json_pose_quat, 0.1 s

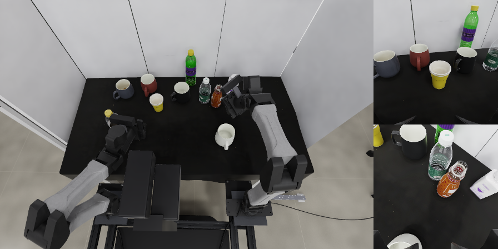R 398 -241 169, 54 34 -77, 64 -76 12, 48. L 332 190 146, 94 -20 -29, -19 -98 4, 56. Camera -95 -45 934, 48 2 -88, 1 -100 -2
{"right": {"position": [0.398, -0.241, 0.169], "rotation": [0.062, -0.876, -0.344, -0.332], "gripper": 0.048}, "left": {"position": [0.332, 0.190, 0.146], "rotation": [0.074, 0.800, -0.066, 0.591], "gripper": 0.056}}

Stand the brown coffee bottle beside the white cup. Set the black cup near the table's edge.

{"right": {"position": [0.416, -0.237, 0.166], "rotation": [0.085, -0.879, -0.323, -0.342], "gripper": 0.057}, "left": {"position": [0.350, 0.168, 0.134], "rotation": [0.088, 0.824, -0.091, 0.553], "gripper": 0.051}}
